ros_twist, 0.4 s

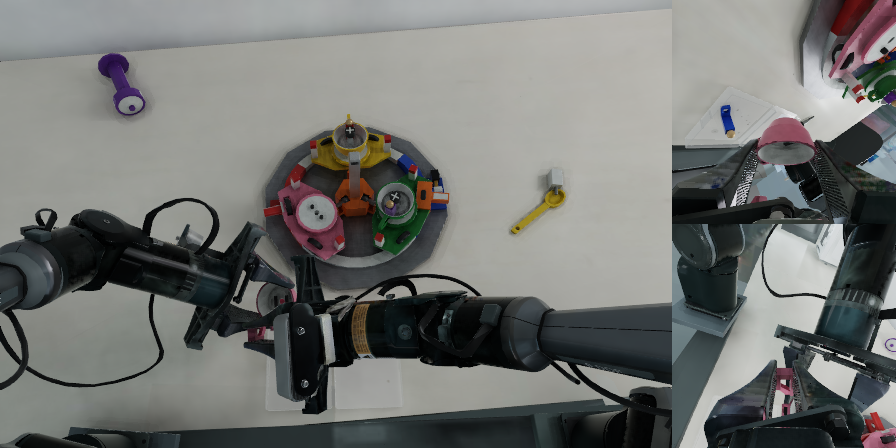R 133 107 147, 12 89 -45, 95 4 32, 16. L 185 97 102, -7 -70 -71, 70 -54 47, 55. Camera 2 0 695, 43 2 -90, -4 -100 -4

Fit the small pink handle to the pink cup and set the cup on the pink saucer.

right_twist: {linear: {x: 0.010, y: -0.011, z: -0.025}, angular: {x: -0.01, y: -0.03, z: 0.00}}
right_gripper: {position: 0.000}
left_twist: {linear: {x: 0.001, y: 0.000, z: -0.003}, angular: {x: 0.01, y: 0.01, z: 0.01}}
left_gripper: {position: 0.015}
